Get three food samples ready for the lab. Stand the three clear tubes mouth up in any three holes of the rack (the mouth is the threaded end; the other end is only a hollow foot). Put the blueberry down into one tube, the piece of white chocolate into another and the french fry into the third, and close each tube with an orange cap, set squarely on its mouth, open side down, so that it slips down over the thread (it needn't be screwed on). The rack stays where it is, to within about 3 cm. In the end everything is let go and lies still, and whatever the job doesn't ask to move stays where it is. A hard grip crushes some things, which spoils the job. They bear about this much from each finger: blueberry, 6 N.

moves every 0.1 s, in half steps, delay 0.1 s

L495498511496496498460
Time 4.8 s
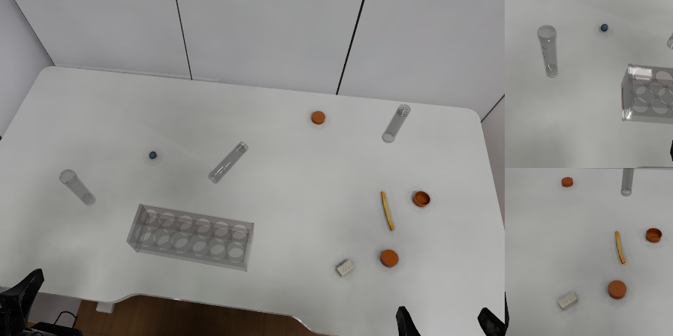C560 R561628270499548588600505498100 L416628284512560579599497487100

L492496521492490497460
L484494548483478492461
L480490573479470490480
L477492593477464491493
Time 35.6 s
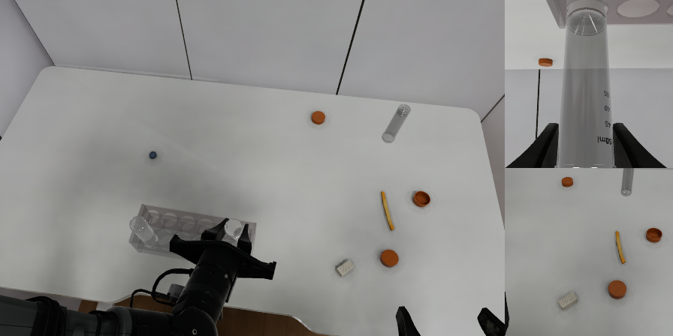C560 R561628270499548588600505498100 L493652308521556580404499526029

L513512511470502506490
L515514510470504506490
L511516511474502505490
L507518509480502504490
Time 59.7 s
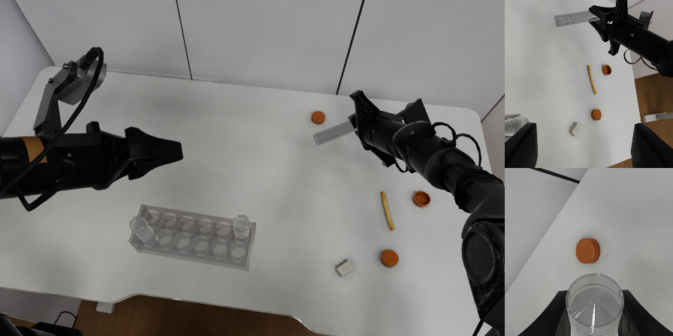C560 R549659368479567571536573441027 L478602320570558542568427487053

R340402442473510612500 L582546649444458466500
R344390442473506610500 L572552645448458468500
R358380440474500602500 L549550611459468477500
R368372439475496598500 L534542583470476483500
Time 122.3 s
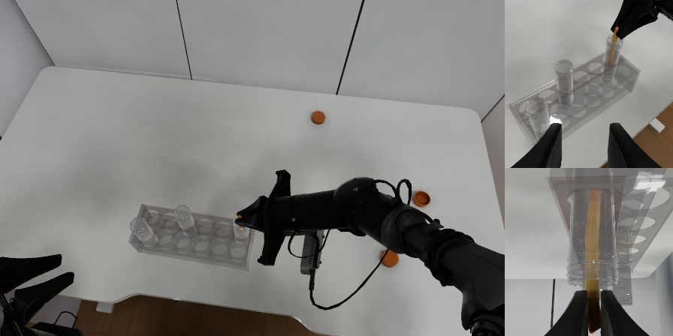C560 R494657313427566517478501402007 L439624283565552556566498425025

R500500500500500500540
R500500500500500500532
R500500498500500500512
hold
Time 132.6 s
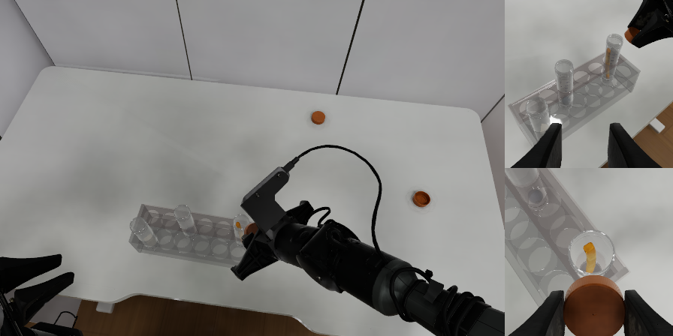C560 R500659309459581543572501569034 L439624283565552556566498425025

R478512521
R482518518498500498500
R486518516
R488516514496500496500
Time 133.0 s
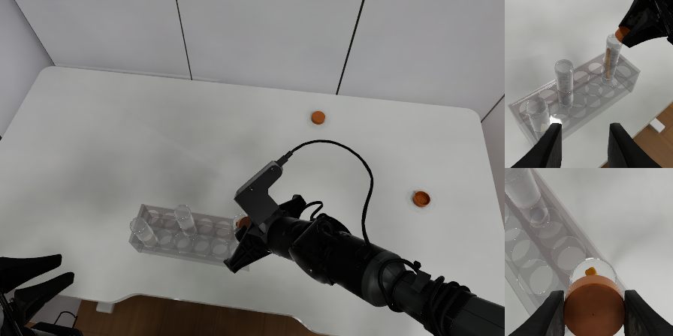C560 R497659312458580543572501569034 L439624283565552556566498425025

R488514514495500495500
R493518509491500491500
R498522502486500488500
R502522498482500484500
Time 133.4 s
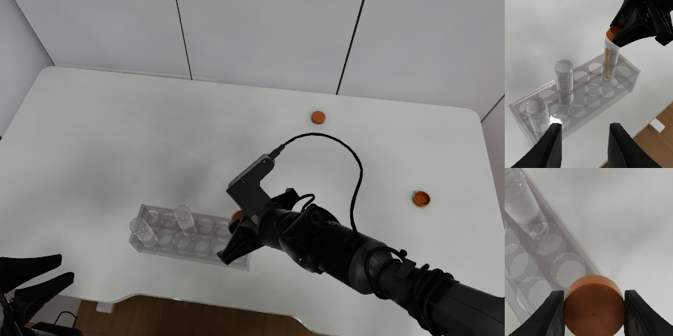C560 R495659315459581542572501569034 L439624283565552556566498425025

R502520498482500482500
R502520498480500480500
R504520498480500480500
R504520496480500480500
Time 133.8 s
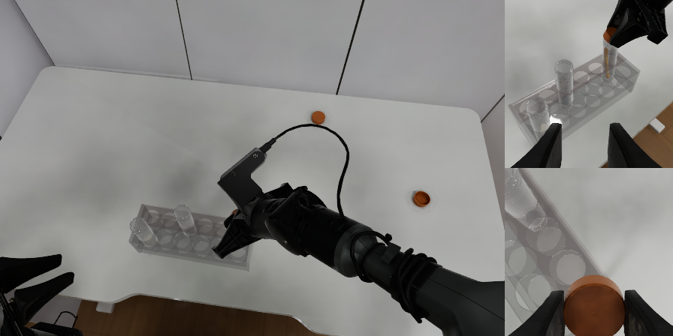C560 R494660315466587535572501569034 L439624283565552556566498425025

R504520496480500480500
R505518493480500480500
R505518493480500480500
R505518495482500480500
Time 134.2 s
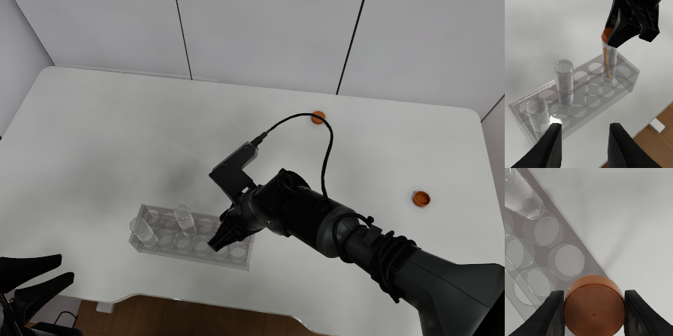C560 R494660316474593527573500569034 L439624283565552556566498425025

R504518496482500482500
R504518496484500484500
R504518496484500486500
R504518496486500488500
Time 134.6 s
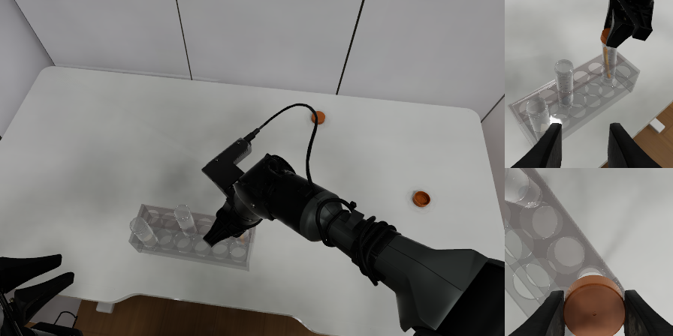C560 R493660316481596520573500569034 L439624283565552556566498425025

R504518496488500487500
R504518496493500493500
R505518493
R509518489
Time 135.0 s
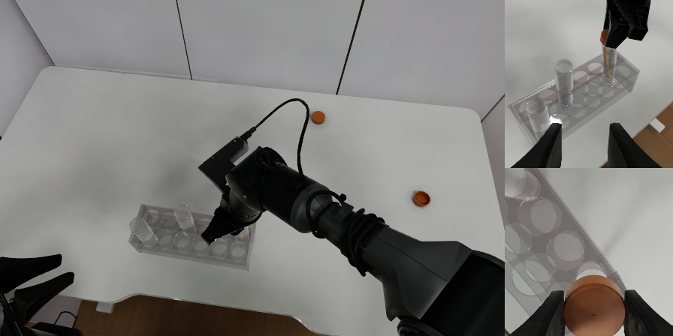C560 R493661316483597517573500569034 L439624283565552556566498425025

R514520482496500496500
R514520484496500496500
R511514489
R507506493
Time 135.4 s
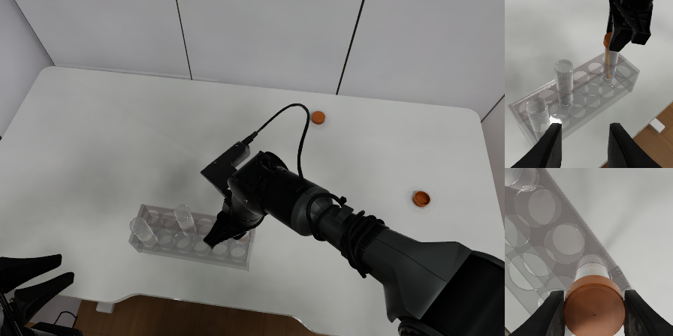C560 R495663315484597516573500569034 L439624283565552556566498425025

R505506493
R505506493
R505506495
R504504498
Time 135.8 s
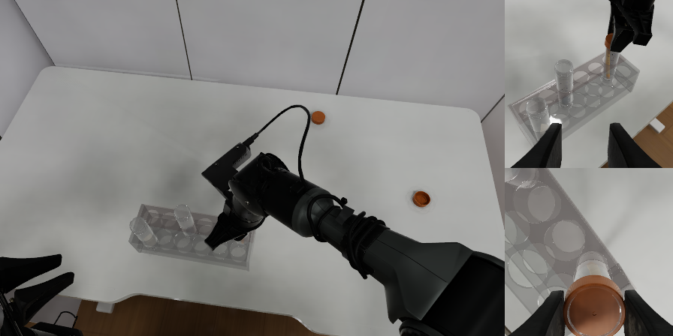C560 R495663314485598516572500569034 L439624283565552556566498425025

hold
hold
hold
R502502500500500498519
R502502500500500498519
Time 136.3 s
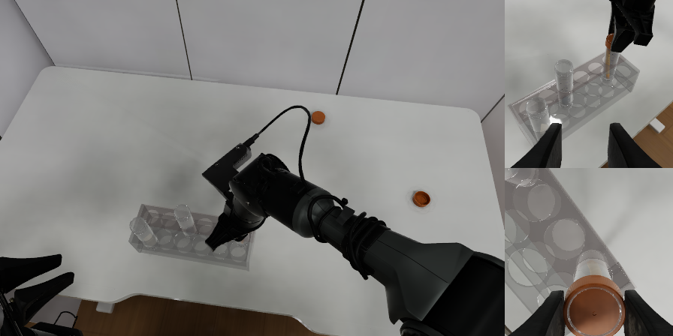C560 R495663314485598516572500569040 L439624283565552556566498425025

R500500500500500498511
hold
hold
hold
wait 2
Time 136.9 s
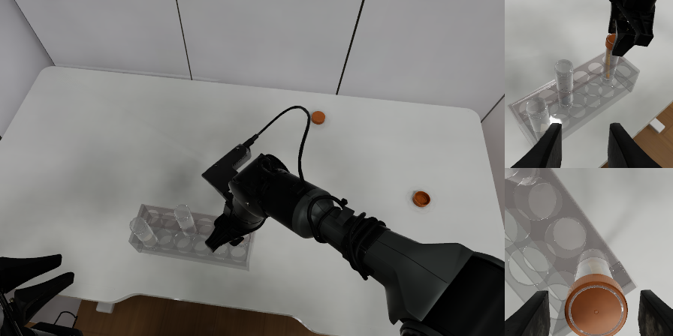C560 R495663314485598515572500569051 L439624283565552556566498425025

R502488500
R502476500
R506462517502508502500
R510450535506514501500
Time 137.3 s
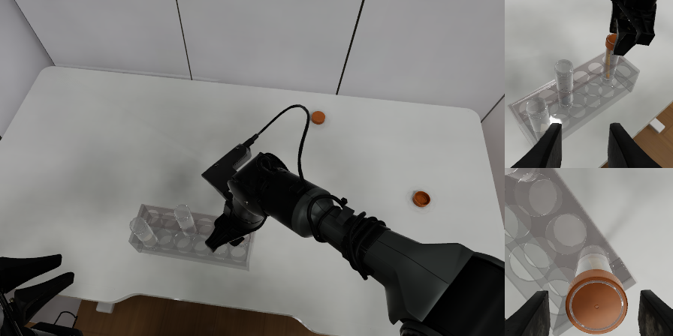C560 R495661313486598515573500569051 L439624283565552556566498425025

R524464584514530502500
R537486623522542501500
R553512655527552503500
R558530668527556503500
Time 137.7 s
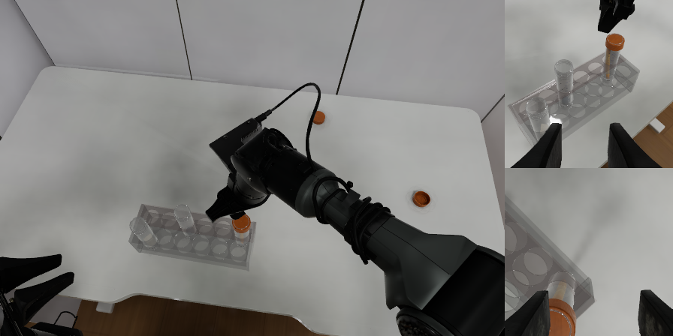C560 R499658329490596527585495553051 L439624283565552556566498425025

R567536671529556507500
R575534670531554508500
R584534665533552508500
R592534660533552508500
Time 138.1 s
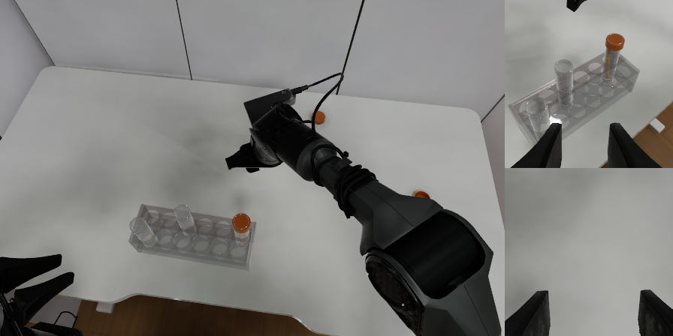C560 R511665356499590543597491522051 L439624283565552556566498425025

R603536653533550510500
R610536646534548512500
R613536634532542512500
R615536623532540512500
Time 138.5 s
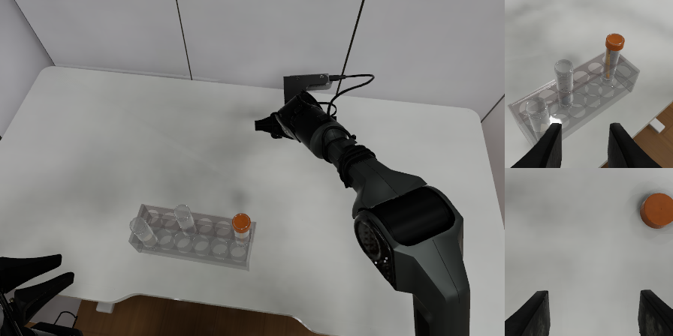C560 R529673380509582557600494492051 L439624283565552556566498425025

R591528592525530509500
R570520566519522508500
R539506538513510505500
R513498523508502503500
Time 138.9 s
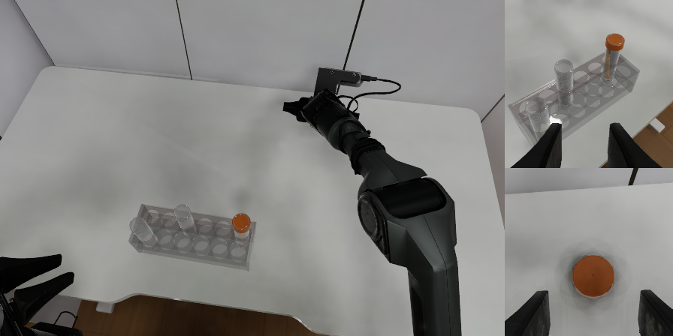C560 R542678391516576563597500476051 L439624283565552556566498425025

R502494514506498501500
R501494510
R501496508
R503496508
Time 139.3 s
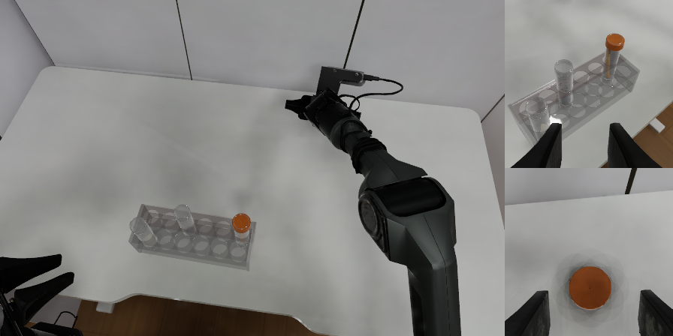C560 R542678392515575564597500476051 L439624283565552556566498425025

R501498506
R500498504
hold
hold
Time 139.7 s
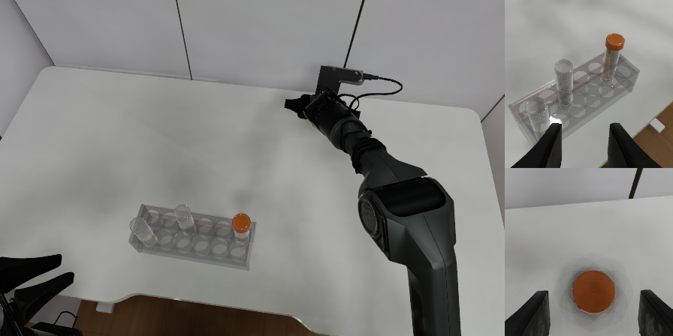C560 R542677393515575565597501477051 L439624283565552556566498425025

hold
R502506502
R502514504
R503528510
R506540513
R506548517
